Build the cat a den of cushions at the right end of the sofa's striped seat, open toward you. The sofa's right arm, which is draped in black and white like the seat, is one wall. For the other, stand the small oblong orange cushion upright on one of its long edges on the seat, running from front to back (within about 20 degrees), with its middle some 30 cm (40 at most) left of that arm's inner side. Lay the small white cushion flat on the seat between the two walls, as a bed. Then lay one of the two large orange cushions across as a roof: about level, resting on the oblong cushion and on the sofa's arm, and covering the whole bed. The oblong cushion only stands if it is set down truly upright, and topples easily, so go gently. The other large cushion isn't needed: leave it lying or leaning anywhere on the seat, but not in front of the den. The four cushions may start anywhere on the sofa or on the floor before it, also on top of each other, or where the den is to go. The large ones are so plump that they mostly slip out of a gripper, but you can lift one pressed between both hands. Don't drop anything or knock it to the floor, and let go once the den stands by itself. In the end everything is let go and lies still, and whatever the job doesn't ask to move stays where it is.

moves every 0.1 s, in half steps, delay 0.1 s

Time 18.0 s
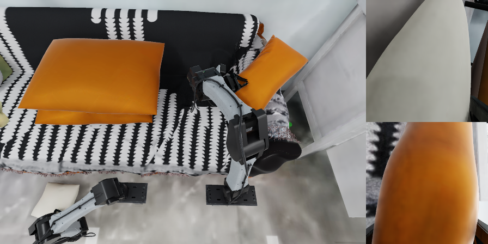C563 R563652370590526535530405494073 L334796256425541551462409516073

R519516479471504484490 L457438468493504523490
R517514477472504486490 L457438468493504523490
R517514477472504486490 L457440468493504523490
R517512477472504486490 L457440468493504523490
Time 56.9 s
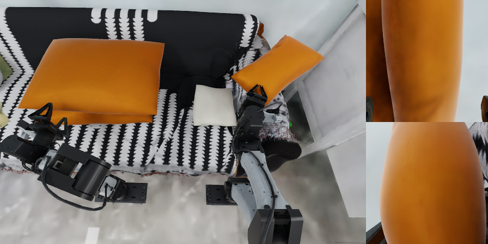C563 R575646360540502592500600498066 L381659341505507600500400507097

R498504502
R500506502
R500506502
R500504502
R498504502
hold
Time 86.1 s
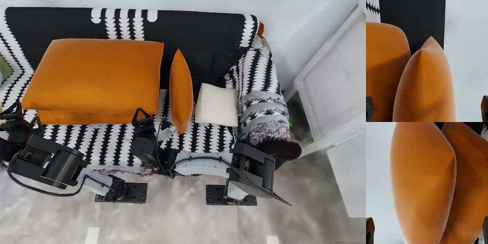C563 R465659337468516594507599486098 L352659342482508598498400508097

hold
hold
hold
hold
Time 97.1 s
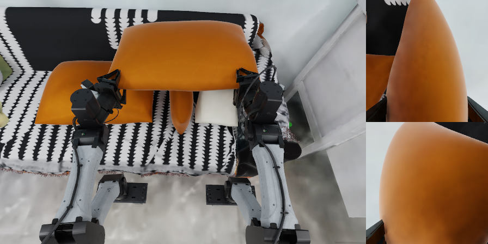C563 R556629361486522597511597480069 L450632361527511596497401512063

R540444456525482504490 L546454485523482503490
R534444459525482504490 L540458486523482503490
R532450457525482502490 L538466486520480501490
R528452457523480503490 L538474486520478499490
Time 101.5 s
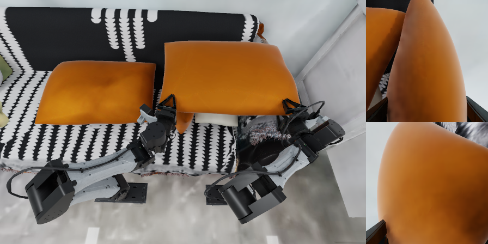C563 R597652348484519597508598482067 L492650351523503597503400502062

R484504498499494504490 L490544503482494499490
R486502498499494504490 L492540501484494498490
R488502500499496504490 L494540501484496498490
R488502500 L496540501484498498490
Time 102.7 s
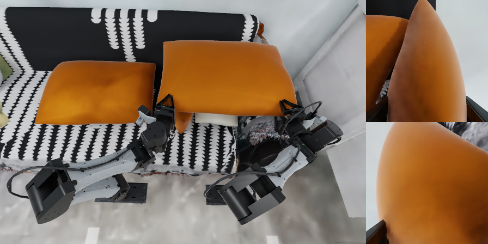C563 R596653348481519596509598482067 L490650351519504598501400504062

L504538499486504500490
R500500500500500502532 L504538499486504500537
R500500500500500502532 L506540499486504500537
R504496501500500500524 L506538499486504504529
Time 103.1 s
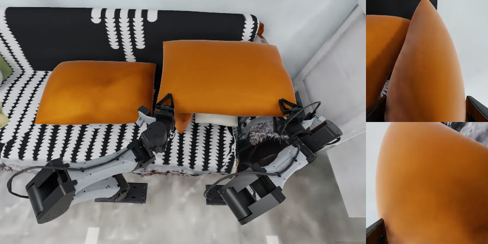C563 R592656348476521595503598479097 L490655352518509598500400509097

R526480500506508489500 L504510497497504505500
R533476501508510487500 L499494496503504504500
R529476504508508487500 L498488498505502503500
R527476504508508487500 L496488499505500503500
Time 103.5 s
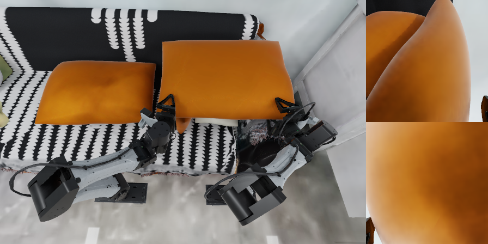C563 R591656347476521595502598478098 L491658351520513597500401513097

R523476505508506487500 L495488497507500503500
R519480505506506489500 L495488497505500503500
R515484504505504491500 L496490499
R511488504503504493500 L498494498
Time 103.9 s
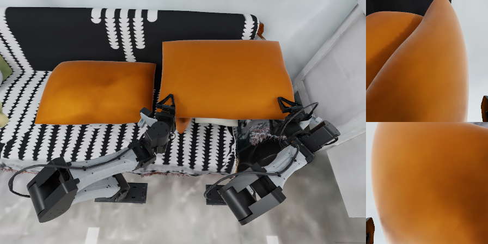C563 R593654347478519596505598481098 L490656351520512597501401512097

R507492503
R506494501
R502494502
R502494502
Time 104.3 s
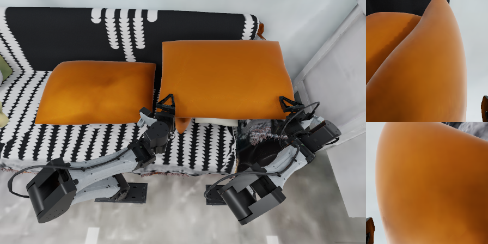C563 R594654348480520596505598481098 L490656351520512597502401511097

R500496502
R500496500
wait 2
R516498496500502498500 L487498496502498498500
R533498489500504498500 L473500492500494498500
R556496482500508500500 L453500485500490498500
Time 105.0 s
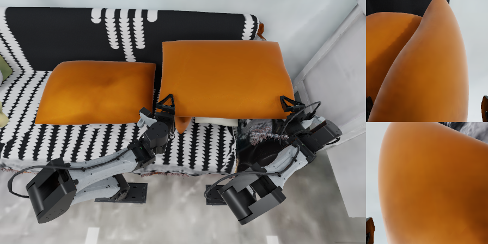C563 R597653347482519597507598482098 L489656350520511597502401511097

R565500476500508502500 L437500483500486498500
R563506473499506506500 L424510481496482503500
R559512473497506508500 L420520481495480505500
R554514470496504513500 L422518477493480505500
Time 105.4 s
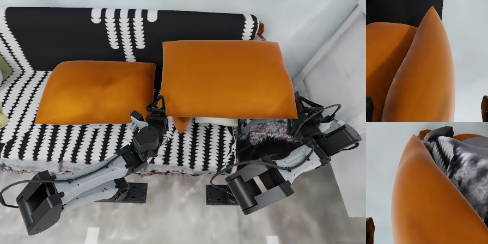C563 R612649344493518598510598483098 L480653347516507599497400507097

R552514466496504517500 L424516475491480507500
R539496466496500517500 L433492471491484507500
R527480466497496519500 L441478472489486508500
R513464468497492519500 L452464473487490510500
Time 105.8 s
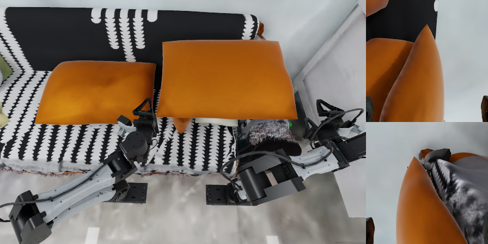C563 R625644338500518598511598482098 L470650342510506599496400506097

R505460467497490521500 L458444474489492508500
R488492475496490527500 L469460482491492505500
R476520487496490531500 L480490489489494506500
R467540495497490533500 L489510496489494508500
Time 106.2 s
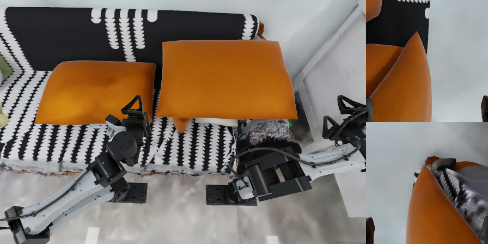C563 R629634334500518598515597482098 L465641338508506599496400506097

R471538498498492529500 L492510499491494505500
R476534500498492527500 L492500499494494501500
R478530499500494524500 L494498501496496501500
R480528499499494522500 L496496501
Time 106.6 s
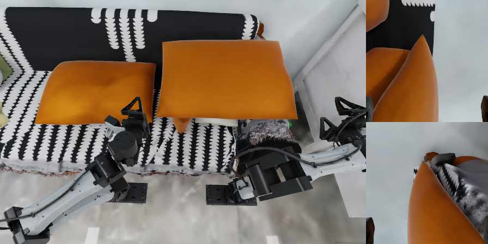C563 R628636334497519598510598482098 L464643338507509599498400509097

R482522499499496518500
R486522498498498514500
R492520499498498512500
R496514501499500506500
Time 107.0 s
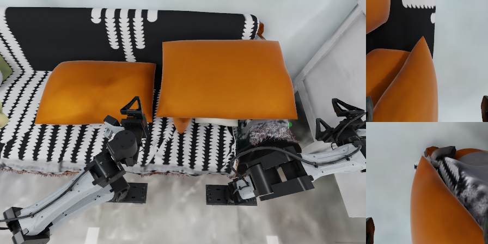C563 R626638334494519598504598482098 L464643338506510599498401510097

R500504500
hold
R500494500
R500494500
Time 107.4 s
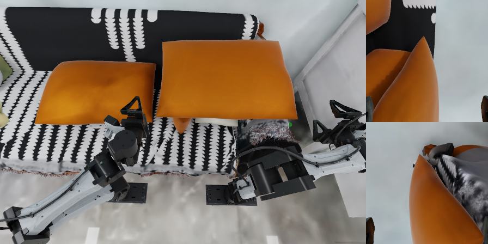C563 R625640334493519598502598481098 L464643338506510599499401510097

R500494500
R500494500
R500494500
R500494500
R500494500
R500494500
R500496500
R498496500
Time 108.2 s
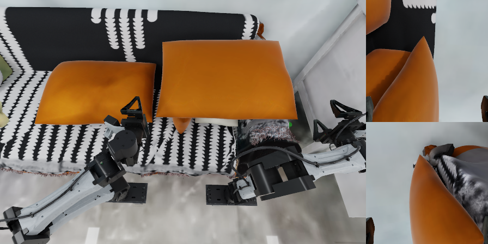C563 R626639334494519598502598481098 L464643338506510599499401510097

R498496500
hold
hold
hold
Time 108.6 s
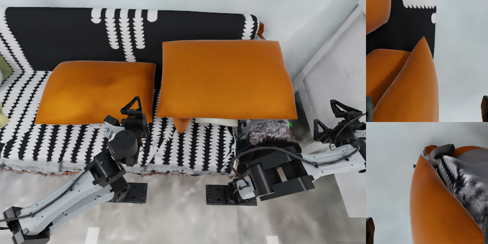C563 R626639334494519598503598482098 L464643338506510599499401510097

hold
hold
hold
hold
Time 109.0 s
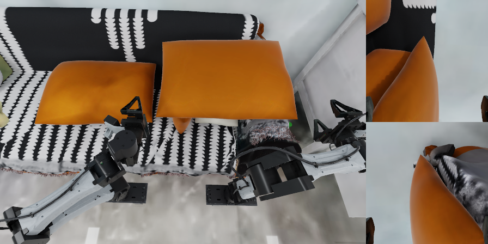C563 R626639334494519598503598482098 L464643338506510599499401510097

hold
hold
hold
hold
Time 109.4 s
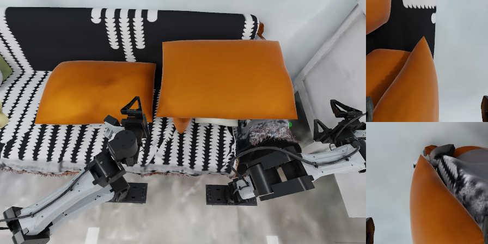C563 R626639334494519598503598482098 L464643338506510599499401510097

hold
hold
hold
hold
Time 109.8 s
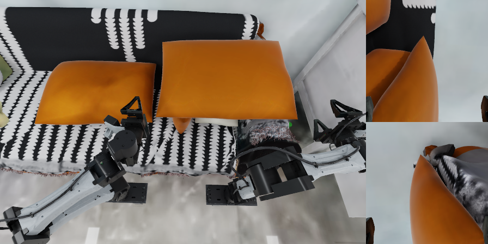C563 R626639334494519598503598482098 L464643338506510599498401510097

done
